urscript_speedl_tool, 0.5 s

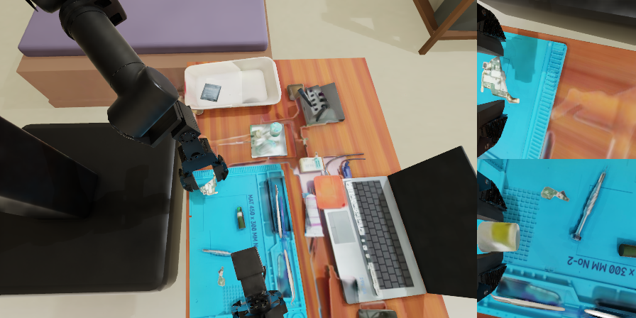R 41 653 -93, -2 100 7, 96 0 27, 38. L -90 664 203, 11 96 -26, 93 -1 36, 57. Camera 714, 0 92 39, 100 0 0

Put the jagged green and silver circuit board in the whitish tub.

speedl(in_tool([0.000, 0.000, 0.000, 0.00, 0.00, 0.00]), a=5) # right
rq_move(177) # right
speedl(in_tool([-0.007, 0.000, -0.021, 0.00, 0.00, 0.00]), a=5) # left
rq_move(112) # left
